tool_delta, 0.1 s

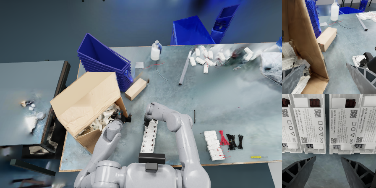R 28 1328 560, -23 97 5, -21 0 -98, 46. L -129 1149 552, 18 56 81, 98 1 -22, 78. Camera 1358, -1 85 53, 100 1 0

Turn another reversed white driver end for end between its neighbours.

R493501483500500499500
